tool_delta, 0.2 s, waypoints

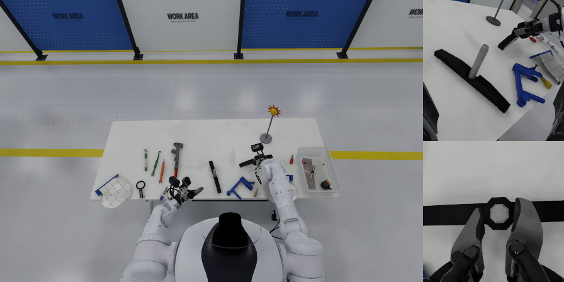R 246 1262 694, -20 72 67, 96 0 29, 30. L -115 1186 512, 69 -3 73, 64 -44 -63, 119. Camera 1335, -2 84 55, 100 3 0

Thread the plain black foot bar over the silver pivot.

R504501498500501501470 L500500499500500500500
